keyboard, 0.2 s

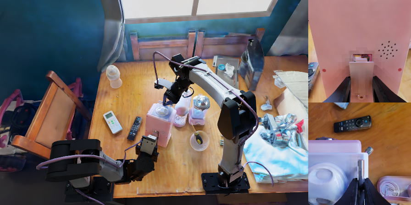R 33 670 441, -49 86 -13, 35 33 88, 7. L -23 754 297, 37 23 90, 93 0 -38, 25. Camera 861, -2 83 55, 100 3 0

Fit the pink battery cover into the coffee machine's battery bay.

R> x7 L> x3
